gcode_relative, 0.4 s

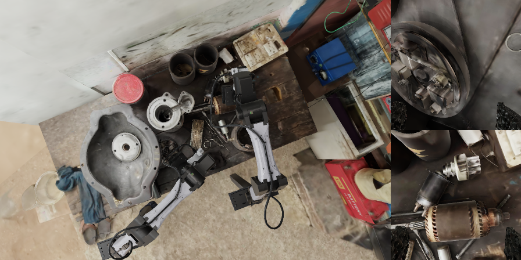R 440 -355 258, 46 -6 -89, -23 -97 -6, 72. L 255 -51 87, 39 25 -89, -85 -26 -45, 68. Camera 292 -147 1404, 5 -1 -100, -35 -94 0

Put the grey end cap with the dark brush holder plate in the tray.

T1 G91 G1 X0.0 Y-0.1 Z-0.1 A0.0 B0.0 C0.0 S72.2
T2 G91 G1 X-0.3 Y0.0 Z0.2 A0.1 B0.2 C0.1 S68.0
